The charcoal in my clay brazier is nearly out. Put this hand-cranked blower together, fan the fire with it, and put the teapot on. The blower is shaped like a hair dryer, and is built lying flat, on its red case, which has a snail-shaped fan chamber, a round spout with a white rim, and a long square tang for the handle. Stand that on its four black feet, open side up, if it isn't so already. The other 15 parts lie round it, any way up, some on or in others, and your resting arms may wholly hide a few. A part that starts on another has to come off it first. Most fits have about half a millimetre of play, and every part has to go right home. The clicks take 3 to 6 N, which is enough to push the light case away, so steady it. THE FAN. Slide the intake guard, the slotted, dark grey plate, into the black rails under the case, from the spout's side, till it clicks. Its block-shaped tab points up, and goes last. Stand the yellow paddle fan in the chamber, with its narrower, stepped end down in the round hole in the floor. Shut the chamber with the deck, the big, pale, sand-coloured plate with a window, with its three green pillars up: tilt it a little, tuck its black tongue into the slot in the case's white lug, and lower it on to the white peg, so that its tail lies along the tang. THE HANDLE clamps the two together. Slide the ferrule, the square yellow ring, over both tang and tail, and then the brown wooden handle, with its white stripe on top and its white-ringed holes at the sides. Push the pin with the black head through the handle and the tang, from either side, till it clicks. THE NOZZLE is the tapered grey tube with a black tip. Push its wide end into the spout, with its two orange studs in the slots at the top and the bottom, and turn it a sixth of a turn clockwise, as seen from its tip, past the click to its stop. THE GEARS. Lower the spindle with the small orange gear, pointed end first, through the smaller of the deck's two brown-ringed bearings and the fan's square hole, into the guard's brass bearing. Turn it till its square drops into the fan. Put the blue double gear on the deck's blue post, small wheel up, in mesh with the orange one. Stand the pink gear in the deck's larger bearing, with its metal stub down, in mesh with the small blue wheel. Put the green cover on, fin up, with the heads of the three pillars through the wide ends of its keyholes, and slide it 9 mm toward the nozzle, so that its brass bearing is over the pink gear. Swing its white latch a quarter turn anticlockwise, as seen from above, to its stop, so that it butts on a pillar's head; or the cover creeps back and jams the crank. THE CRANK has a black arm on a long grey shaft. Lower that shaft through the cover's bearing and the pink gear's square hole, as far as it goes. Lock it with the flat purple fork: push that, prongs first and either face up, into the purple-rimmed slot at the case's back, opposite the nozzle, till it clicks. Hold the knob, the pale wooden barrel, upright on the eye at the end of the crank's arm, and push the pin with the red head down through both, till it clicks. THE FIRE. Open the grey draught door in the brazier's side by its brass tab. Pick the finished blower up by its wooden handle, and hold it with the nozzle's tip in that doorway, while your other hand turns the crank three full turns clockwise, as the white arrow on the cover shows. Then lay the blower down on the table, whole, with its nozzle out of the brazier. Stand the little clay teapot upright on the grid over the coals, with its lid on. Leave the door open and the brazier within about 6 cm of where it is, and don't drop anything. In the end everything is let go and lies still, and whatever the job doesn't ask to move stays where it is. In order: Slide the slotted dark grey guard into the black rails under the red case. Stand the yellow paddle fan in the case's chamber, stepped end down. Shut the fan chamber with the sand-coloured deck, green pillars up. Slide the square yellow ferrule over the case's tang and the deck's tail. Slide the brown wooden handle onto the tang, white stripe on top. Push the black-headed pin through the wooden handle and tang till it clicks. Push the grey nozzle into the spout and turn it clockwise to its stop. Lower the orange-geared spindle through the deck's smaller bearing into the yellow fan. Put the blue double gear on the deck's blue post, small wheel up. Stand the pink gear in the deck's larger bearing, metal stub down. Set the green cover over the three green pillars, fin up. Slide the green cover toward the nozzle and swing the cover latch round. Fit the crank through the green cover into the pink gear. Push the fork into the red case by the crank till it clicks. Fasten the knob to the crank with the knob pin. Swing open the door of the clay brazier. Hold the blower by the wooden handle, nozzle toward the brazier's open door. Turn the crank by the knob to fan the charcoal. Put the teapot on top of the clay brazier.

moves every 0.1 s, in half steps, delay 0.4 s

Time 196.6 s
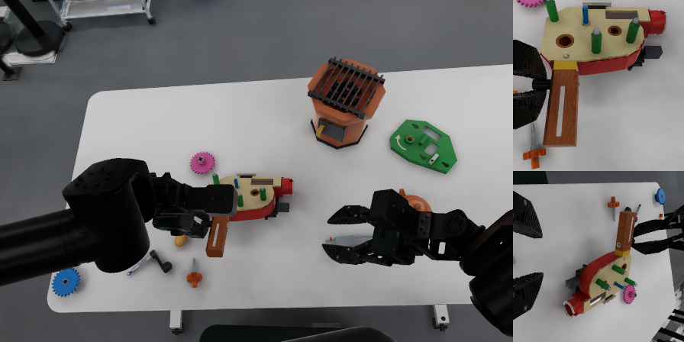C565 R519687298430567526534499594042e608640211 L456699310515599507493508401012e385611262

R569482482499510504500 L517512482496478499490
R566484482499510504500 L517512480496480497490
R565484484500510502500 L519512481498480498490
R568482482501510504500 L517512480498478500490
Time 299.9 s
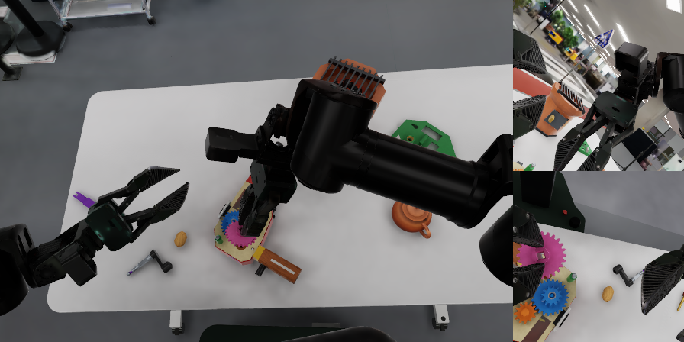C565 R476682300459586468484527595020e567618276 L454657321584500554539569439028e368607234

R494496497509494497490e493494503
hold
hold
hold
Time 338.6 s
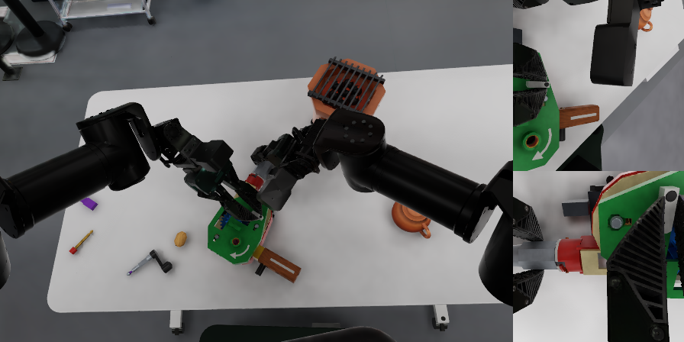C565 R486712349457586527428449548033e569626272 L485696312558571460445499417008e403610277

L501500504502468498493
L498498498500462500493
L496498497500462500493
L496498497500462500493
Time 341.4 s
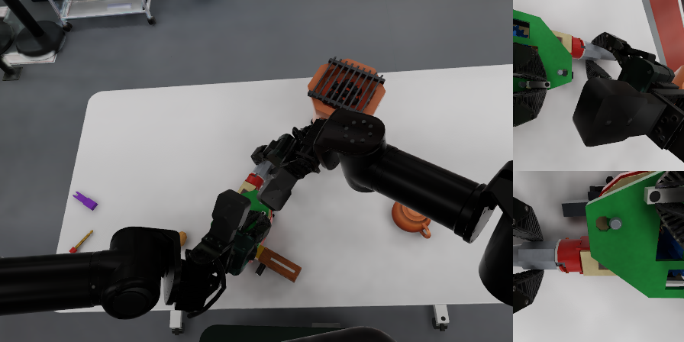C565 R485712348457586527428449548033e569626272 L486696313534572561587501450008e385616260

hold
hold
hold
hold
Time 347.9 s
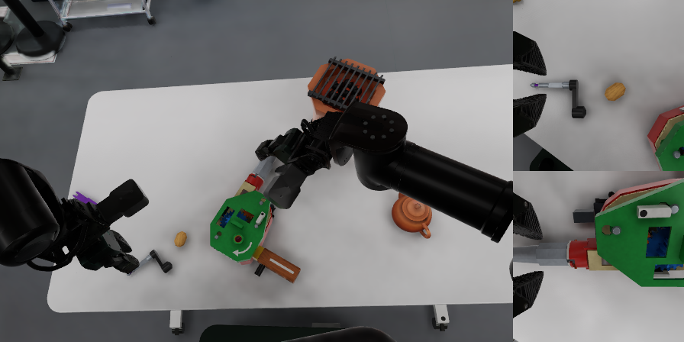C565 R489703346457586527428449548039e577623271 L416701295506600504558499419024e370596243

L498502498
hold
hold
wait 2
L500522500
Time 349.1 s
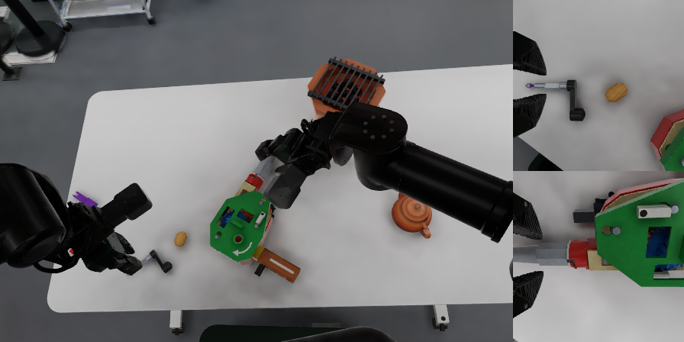C565 R489703346457586527428449548039e577623271 L416707295506600504558499419024e371598245

L502516500
L500510500
L500510502
L500514502
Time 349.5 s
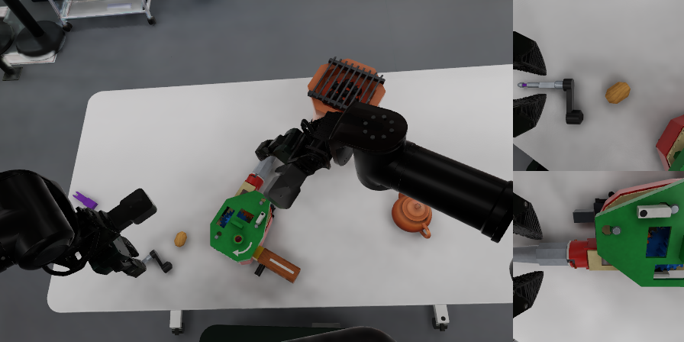C565 R489703346457586527428449548039e577623271 L416712295506600504558499419024e372600246

L502516502
L500510500
hold
L500500502502500500475
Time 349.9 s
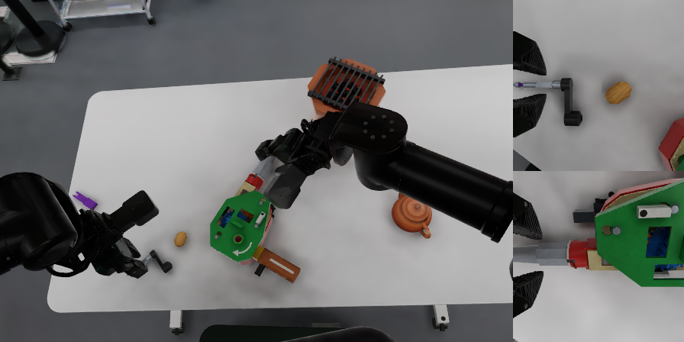C565 R489703346457586527428449548039e577623271 L416714295506600503558499419024e372600247

L500500502502500500475
L502500500500500500483
L502500500500500500493
L500500500500500500493
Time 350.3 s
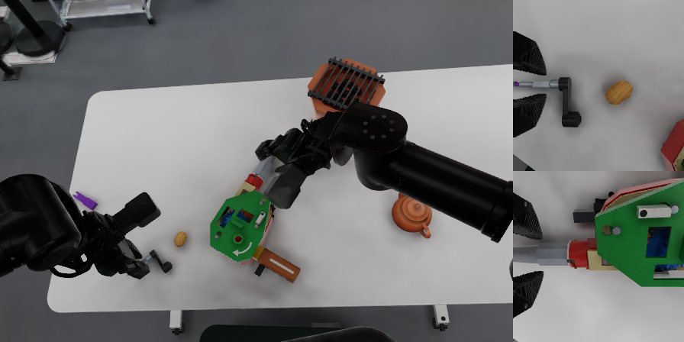C565 R489703346457586527428449548039e577623271 L416716295506600504558500419018e373601247

L500500500500500500493
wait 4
R507476495498504502500 L511472506505500497493
R514452490495506505500 L521444511509500495493
R514448490490510513500 L539436524519500493493
R514460490485514518500 L554444533526500490493
R512474490485514516500 L553458526522500489493
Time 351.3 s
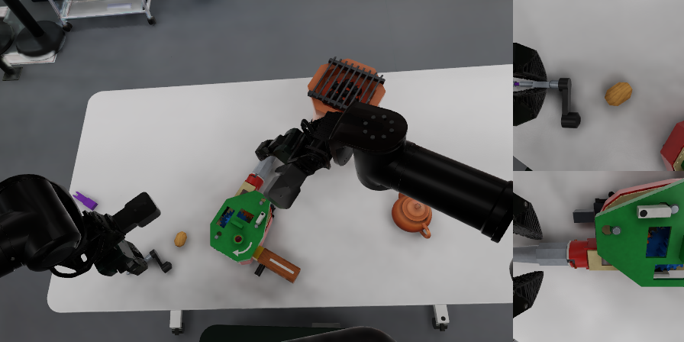C565 R490703345457587526429450549039e578623270 L416715294506600504558499419007e372600246

R514478488485514516500 L552460528524500490493
R513476484485514518500 L556458531526500488493
R516478488486514514500 L553462524522500489493
R514478486486514514500 L553464522520500489493
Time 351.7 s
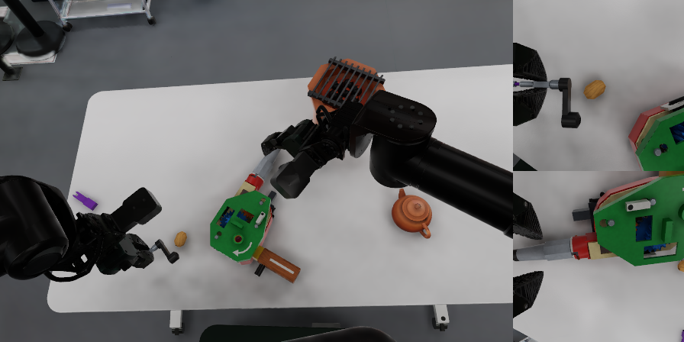C565 R493694344452584523437448558039e584622268 L424705299511598516559507420007e370598242

R513476484485514518500 L557460525524500490493
R514480486485512516500 L553462522522500489493
R514480488485514516500 L555464521522502489493
R514476486485516518500 L557462527524500490493
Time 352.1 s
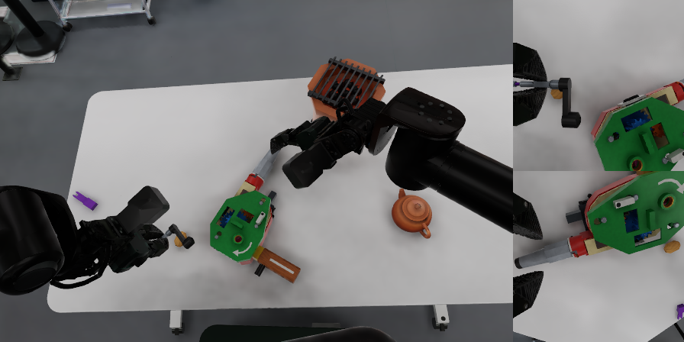C565 R495689341445581520449448569039e589623265 L434698304518593532560516422007e369598240

R516478486485514516500 L553466522522500489493
R514478486485512516500 L555466521520502489493
R514476486485514518500 L557462523522500489493
R516480488486514514500 L553464522522500491493
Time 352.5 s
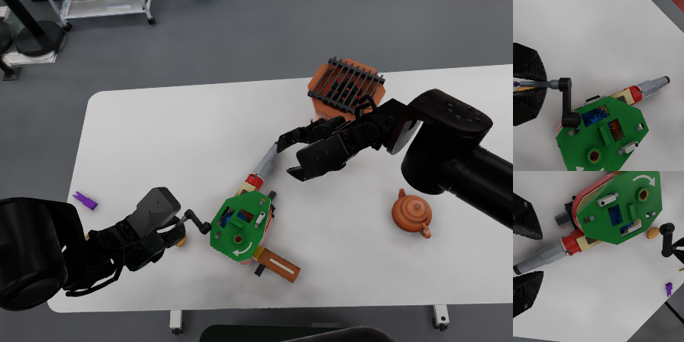C565 R499684338436575517465452580039e594623260 L446689311524583549562525426007e369598239

R516480486486514514500 L554466520522502491493
R512474486485514518500 L557464523524502490493
R516480488485514516500 L556468519520502489493
R516480488485514516500 L556470517520500489493
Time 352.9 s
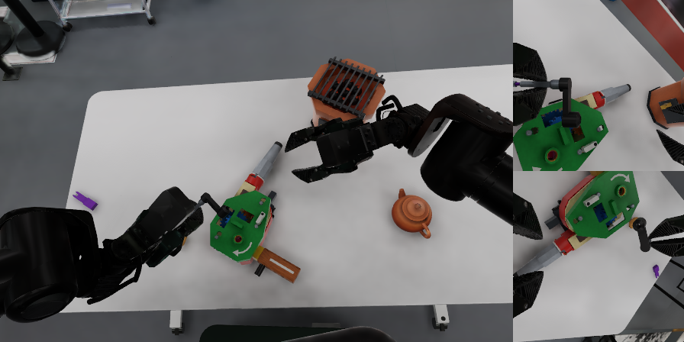C565 R502679335429569516478458588039e599624256 L456682316530573562565532431007e370600242

R514476486485516518500 L557466523524500490494
R516480486486514514500 L554470516520502491494
R514480486486514514500 L552470518520500491493
R514476486485516518500 L555464527524500490494
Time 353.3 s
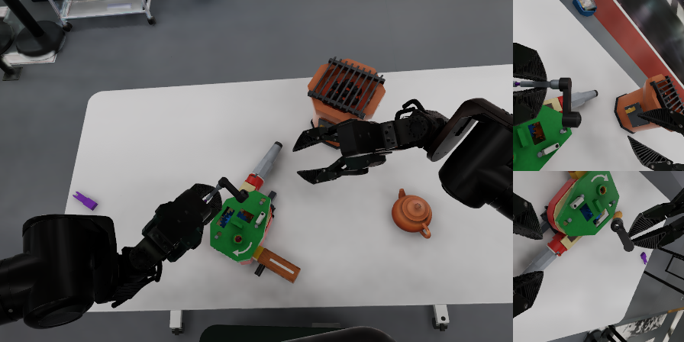C565 R504675333424563515490465593039e603623252 L466675321534561572567538436007e372602245

R516480486485514516500 L553470522520502491493
R518480487486512514500 L549472522520500491494
R516476488483514516500 L555464527524498490493
R516480488485514516500 L551468522520500491493
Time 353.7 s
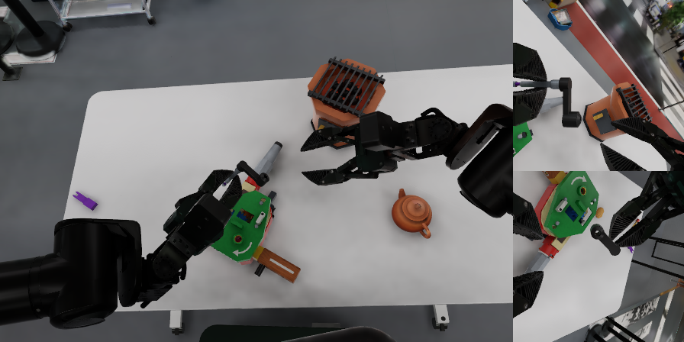C565 R507669330418554518506476597039e608623246 L478666326538543582570544444007e377606253

R519476485483516518500 L528484512511500496493
R521470481479520521500 L507494507
R525468482478522523500
R523470479478520523500 L500496502
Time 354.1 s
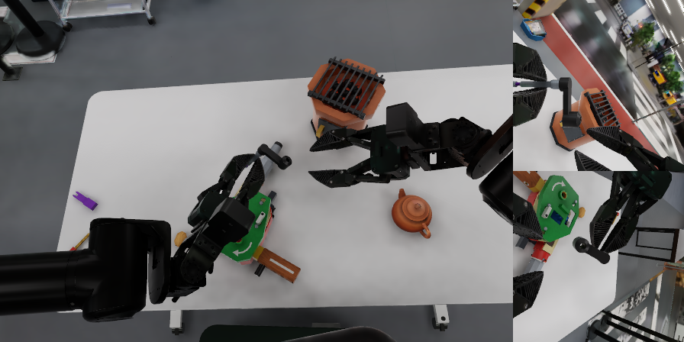C565 R511664327414547520517489598039e612621241 L489660330541529587573547450007e382610259

R514486486488512512500 L500496502
R512484490490510511500 L500496502
R510478489488512514500
R514480490488514514500
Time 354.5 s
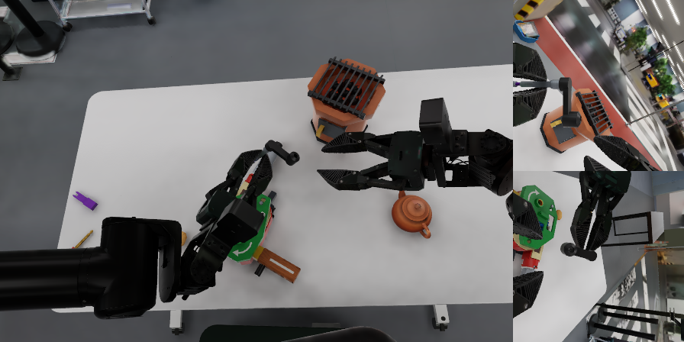C565 R514658324411537526530506595039e616619235 L490660331540527587574547451008e384611261

R505490491493508509500
R495498495495504505500
R488498502495504503500
R485496504495504503500
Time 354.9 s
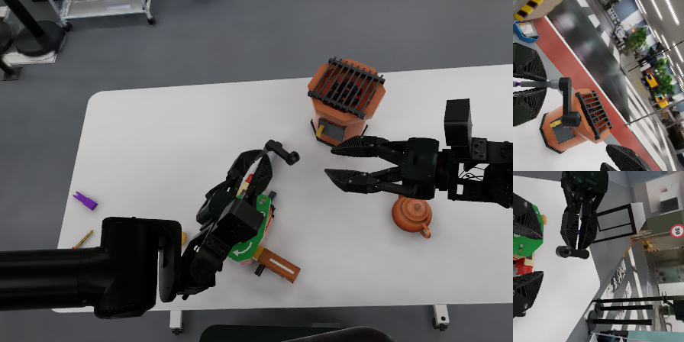C565 R517653321410530531538519591039e619617229 L490660331540527587574547452008e384611261

R481496503495504505500
R481494503497504506500
R484496502497502506500
R490498498
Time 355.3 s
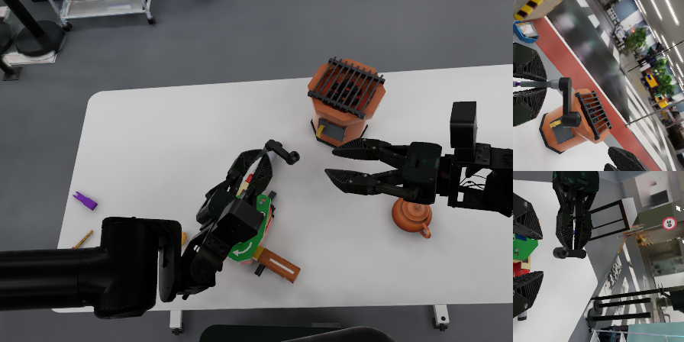C565 R516653321410529533540523589039e620616228 L490660331540527588574547452008e384611261

R496502499
hold
hold
hold
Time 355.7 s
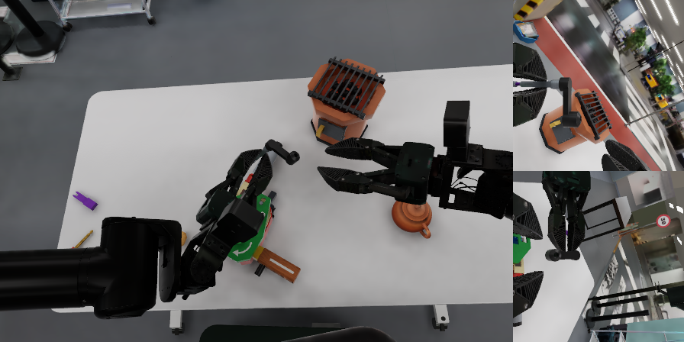C565 R513652321410526534540526588039e619618229 L490659331540527588574547452008e384611261

R480506509498500500500
R463510515496500499500
R464508513
R472508512
R476510510
R477508507
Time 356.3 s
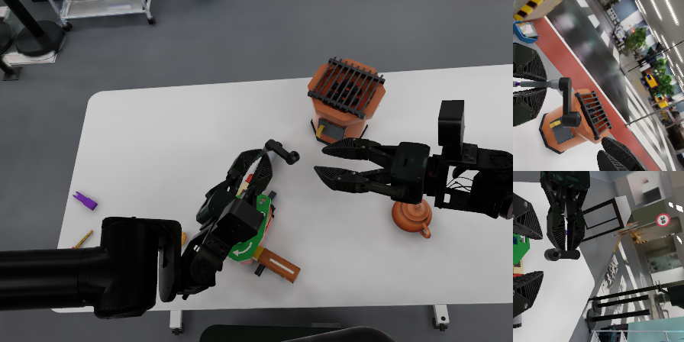C565 R511653322410527534541527587039e618619230 L490659331540527588574547452008e384611261

R483506505
R485506506
R491504505
R490504502
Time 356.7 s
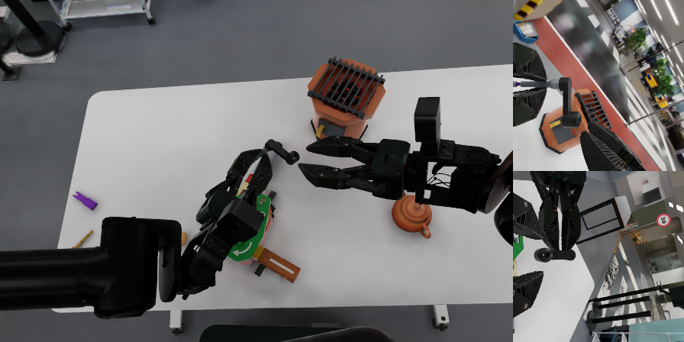C565 R505655325410527534541528587039e615623234 L490659331540527588574547452008e384611261

R487504504
R485506504
R491504503
R498504502
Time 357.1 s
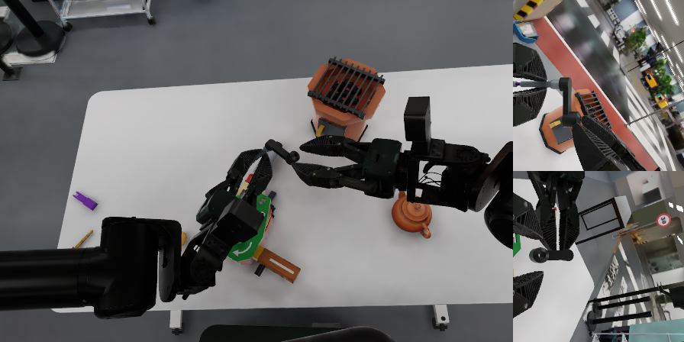C565 R503655326410527534541528587039e613624236 L490659331540527588574547452008e384611261

R500502500498500500460
R498502500498500500460
R498500500500500500468
R498500500500500500481
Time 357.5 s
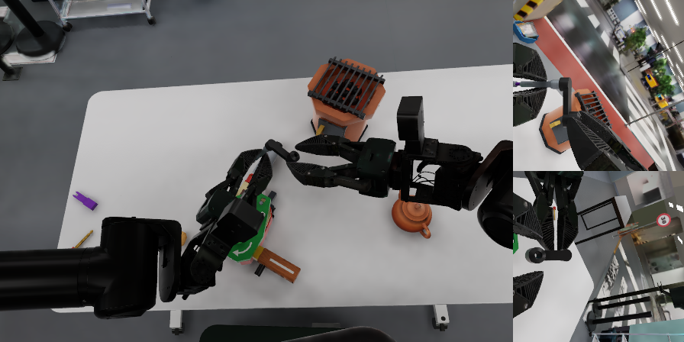C565 R501656326410527534541528587039e612625237 L490659331540527588574547452008e384611261

R500500500500500500481
R500502500500500500481
hold
hold
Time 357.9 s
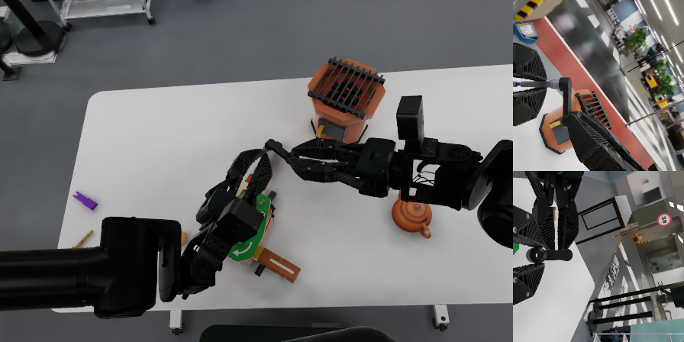C565 R501656326410527533541528587019e612625237 L489659331540527588574547452007e384611261

hold
hold
L500500500498502500514
L500500500500502500513
L500500500500500500511
L500502500500500500505
L500504498
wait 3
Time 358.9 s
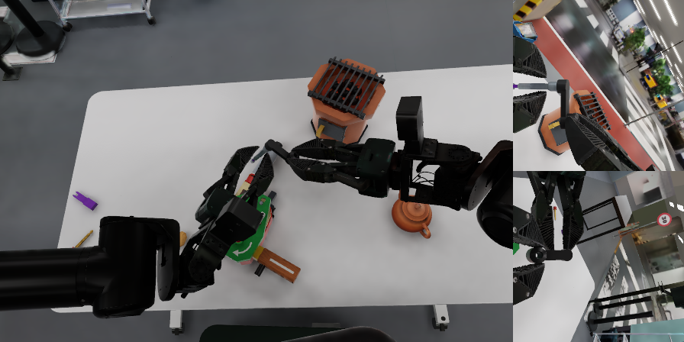C565 R501656326410527533541528587019e612625237 L489659332540526588574547452019e384611261

L496498489
L491496478
L485490465
L483490463
L486492470
L490492474
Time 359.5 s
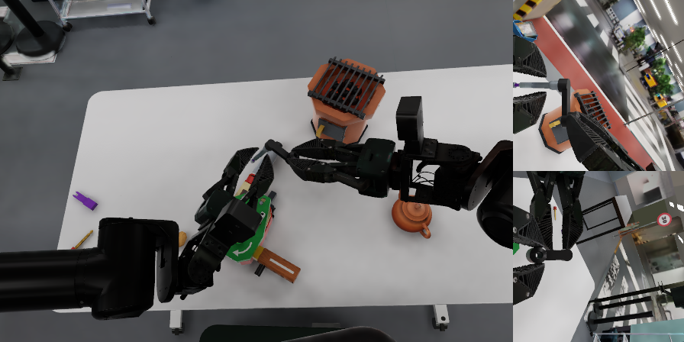C565 R501656326410527533541528587019e612625237 L489659330541526587574547451019e383611260

L489494478
L491494480
L492496485
L494496487
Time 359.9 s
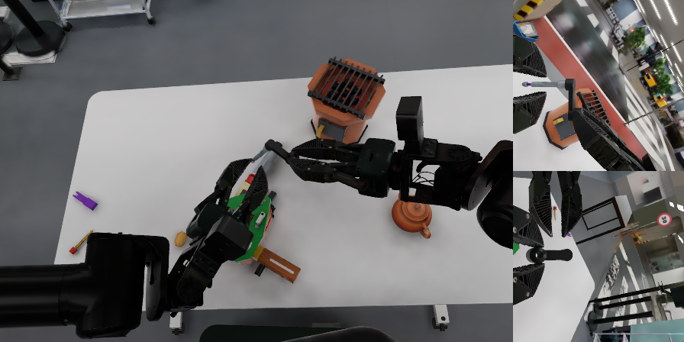C565 R501656326410527533541528587019e612625237 L486657324541527587574547451019e380610256

L492496487
L492496485
L494496489
L497498493
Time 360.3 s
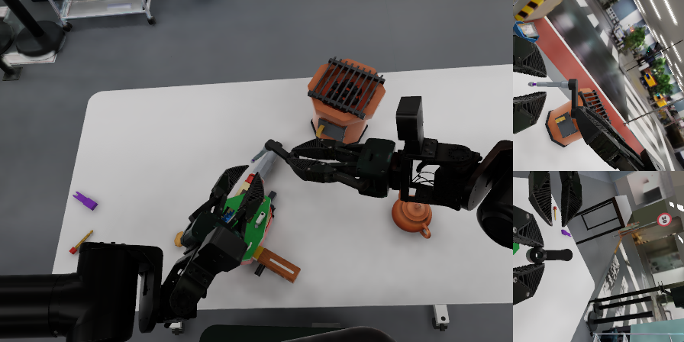C565 R501656326410527533541528587019e612625237 L485656321541527587574547451019e378609254

hold
hold
hold
hold
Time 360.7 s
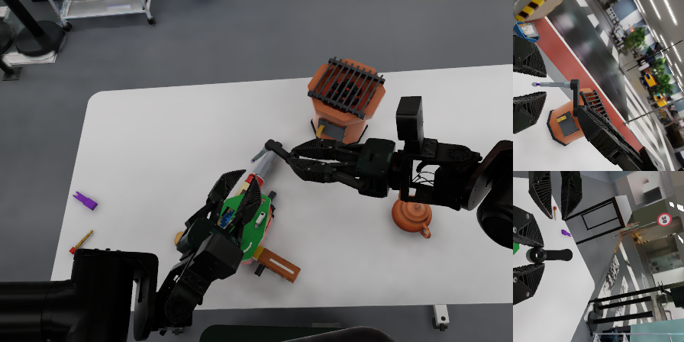C565 R501656326410527533541528587019e612625237 L484655319541527587574547451019e377609252

R508498487503494496490 L483496495
R516496474505486495490 L465494491
R506502477506480489490 L448496510
R487508482508476485490 L443500530
R480506487506480489490 L448500534
R480508487505480491490 L448502536
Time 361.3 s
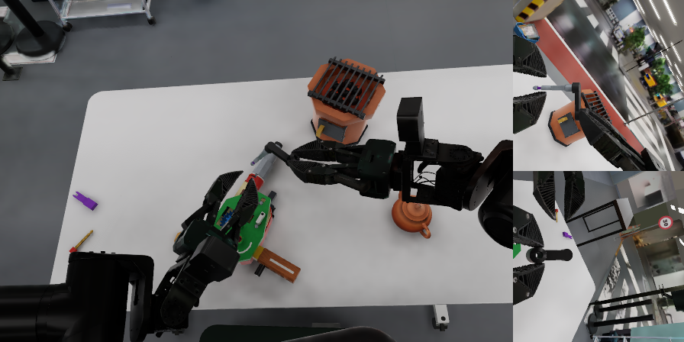C565 R502656323409528529537526589019e612624238 L480655318541526587573547451019e374607248

R478512484508476487490 L443502540
R480508487506480489490 L446502536
R480506487506478489490 L446500536
R480512485508474487490 L445500540
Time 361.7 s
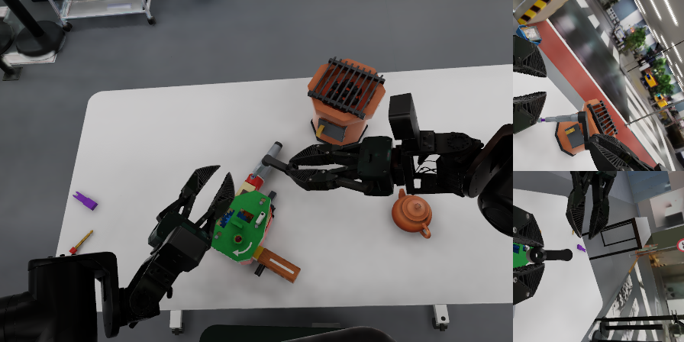C565 R500657320408535517524519595019e611623242 L471655322542527587573547450019e369603238

R479508489505480491490 L445500540
R478510486506478489490 L472496522
R474514482508472485490 L493494509
R469512479511468483490 L499496504
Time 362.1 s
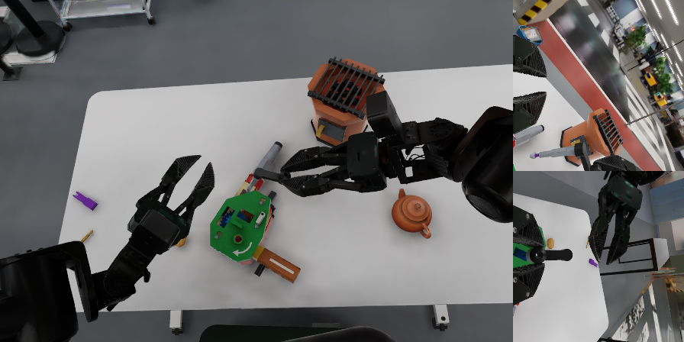C565 R495659317409542503509512599019e607622248 L460656329542527587573546450019e367601232

R469512479511468483490 L499496504
R469512481511466483490 L500496502
R469514481511466483490
R471514481511468481490
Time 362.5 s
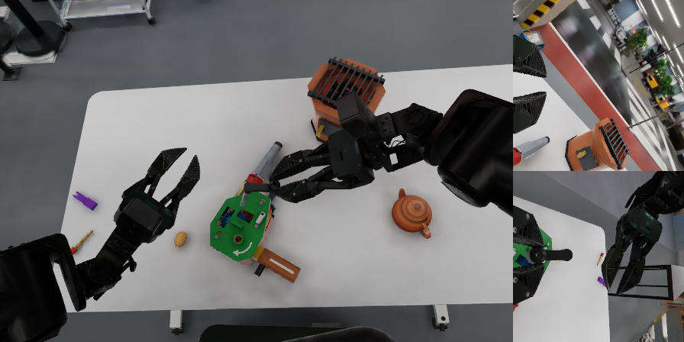C565 R491662313415551489491507599019e601621255 L457656332541527587574547451019e366600230

R473516480509468481490
R476520484509468483490
R481524489508472485490
R489520494506480489490
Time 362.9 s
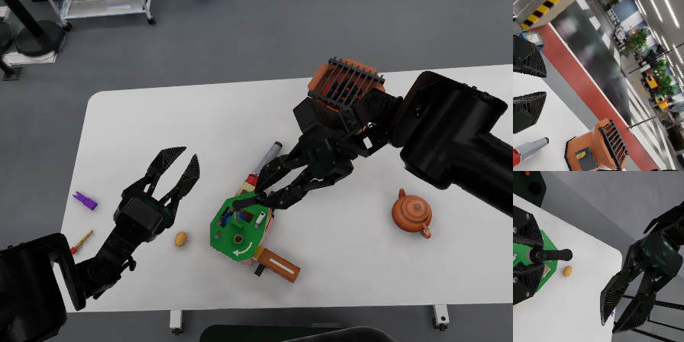C565 R485665309426562474468502595019e592619264 L457656332541527587574547451019e366600230

R496518497503490494490
R500518500
R502520500
R500520498
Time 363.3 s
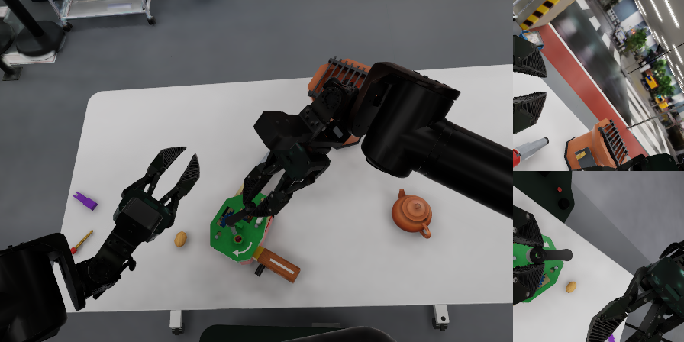C565 R481668306439570464450501587019e585617270 L457655332541527587574547451019e366600230

R500520498500498498490
R498518498
R498514498
R500508498
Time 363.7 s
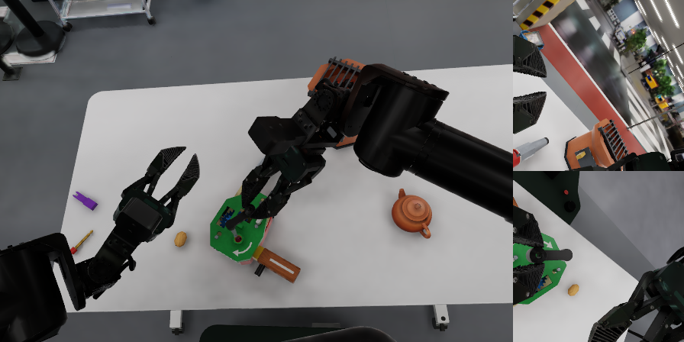C565 R481671306440571464449501586019e583617271 L457655332541527587574547451019e366600230

R500504498
hold
hold
hold
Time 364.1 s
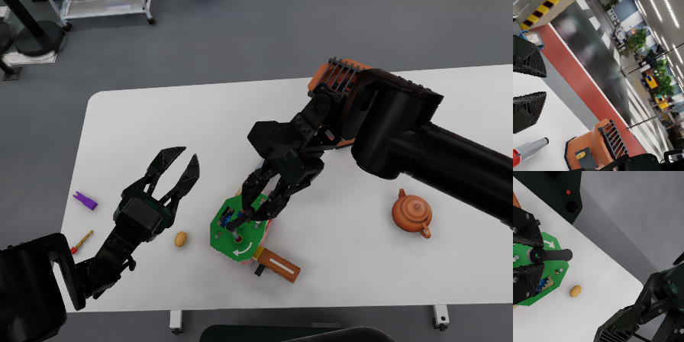C565 R480673306440572464449501586019e582618271 L457655332541527587574547451019e366600230

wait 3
R500500500502498500490
R502500500
R500506500
R502512500
R502514500
R500514500
R500514500
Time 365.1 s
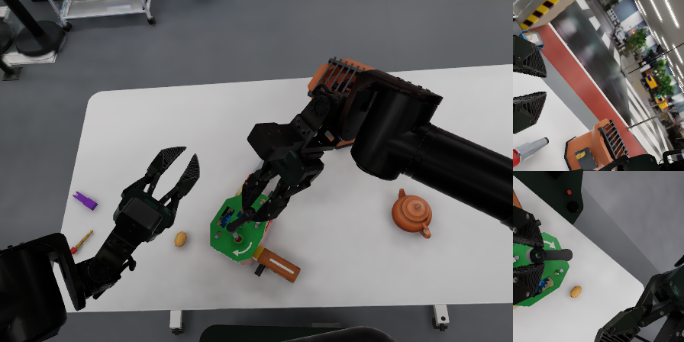C565 R480674306441572464448500585019e582618271 L457655332541527587574547451019e366600230

R500514500
R502514500
R500514500
R500512500
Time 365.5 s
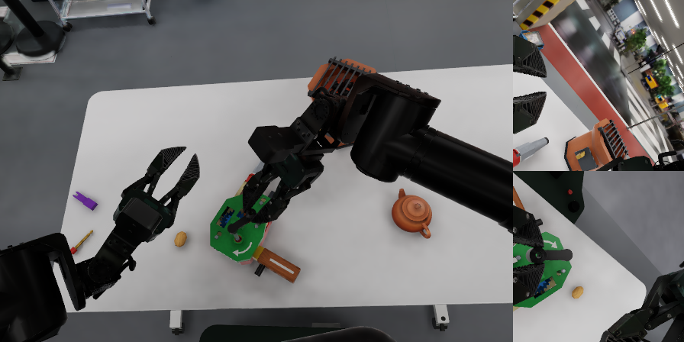C565 R481676305441572463448500585019e582619271 L457655332541527587574547451019e366600230

R500514500
R500516502
R502514500
R500512500
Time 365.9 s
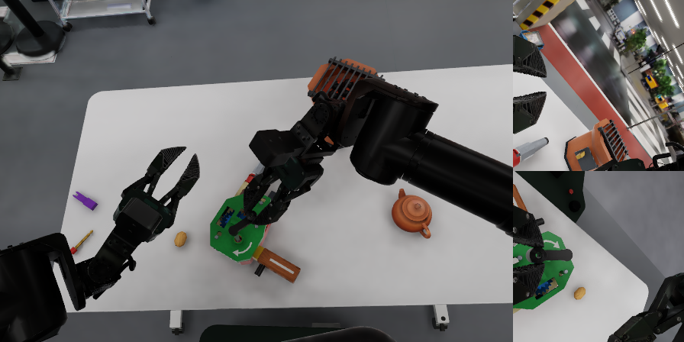C565 R481679305441572463448500585019e581620270 L457655332541527587574547451019e366600230

R500514500
R500514500
R502514500
R500514500
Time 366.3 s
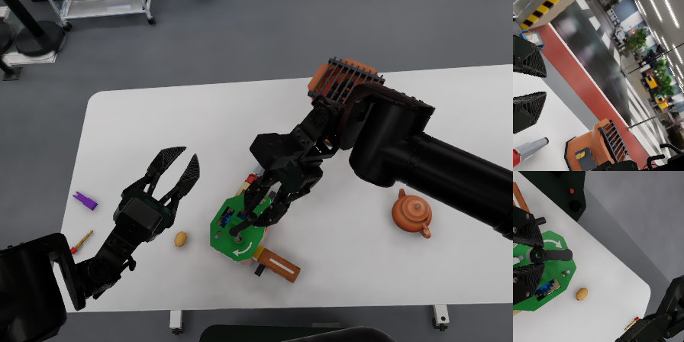C565 R481681306441572464448500585019e581621270 L457655332541527587574547451019e366600230

R500514500
R500514500
R502514500
R500512500
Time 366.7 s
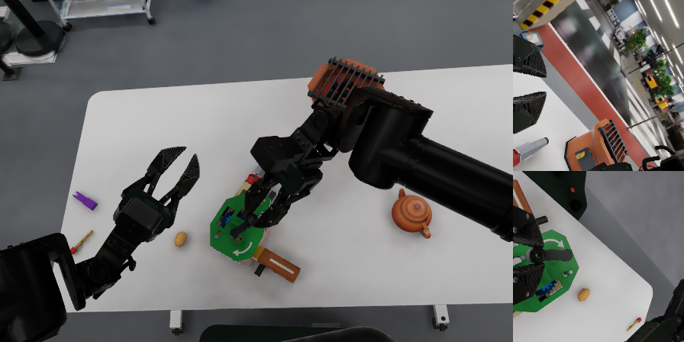C565 R481684306441572464448500585019e580622270 L457655332541527587574547451019e366600230

R500512500
R500514500
R502514500
R500514500
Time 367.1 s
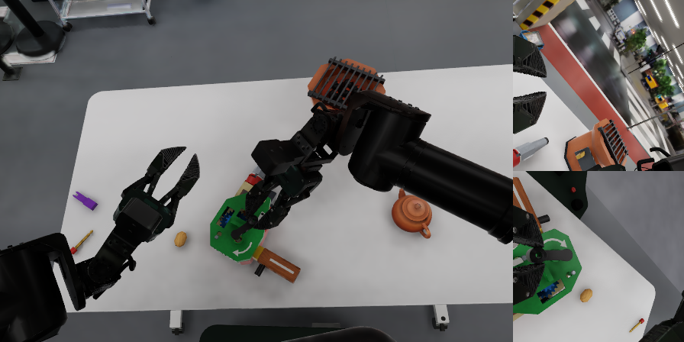C565 R481686306441572463448500585019e580623270 L457655332541527587574547451019e366600230

R500514500
R500514500
R502514500
R502514500
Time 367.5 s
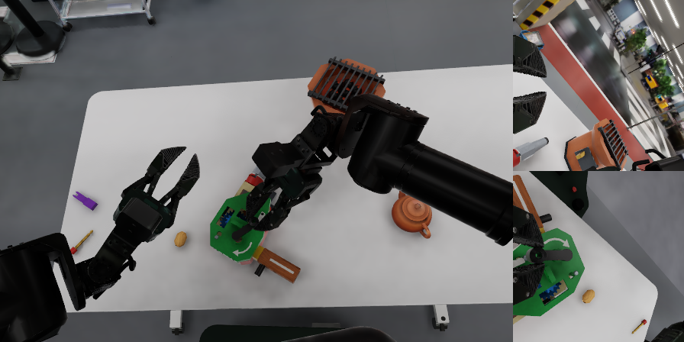C565 R481689306441572464448500585019e579624269 L457655332541527587574547451019e366600230

R502514500
R500508500
hold
hold
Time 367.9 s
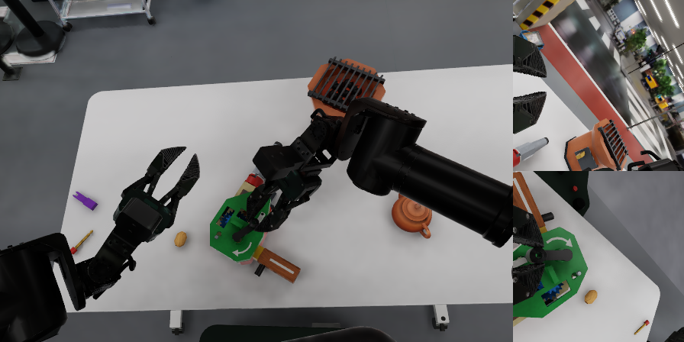C565 R481691306441572463448500585019e578625269 L457655332541527587574547451019e366600230

hold
R500500500502498498514
R500498500502498498512
R507486505500500500510
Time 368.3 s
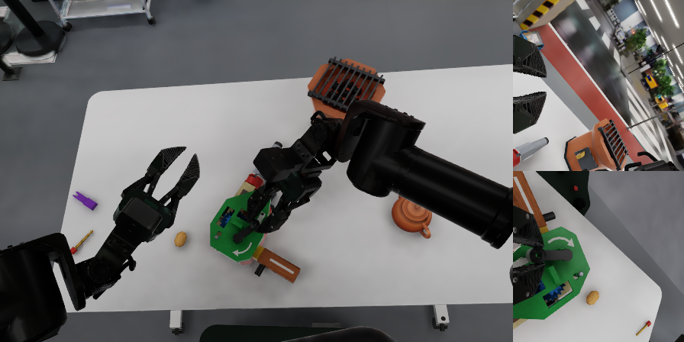C565 R481692306441572463448500585019e578626269 L457655332541527587574547451019e366600230

R517478511500500500505
R528460518
R533446523
R521462519
R508486511
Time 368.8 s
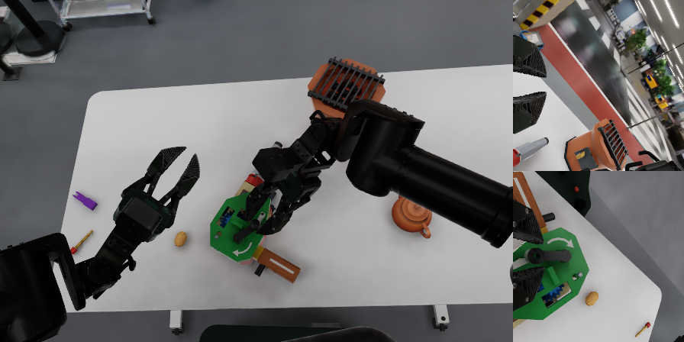C565 R481691306441572463447500585029e578625269 L457655332541527587574547451019e366600230

R504498501
hold
L478514501494506511518
L458526500488514524518
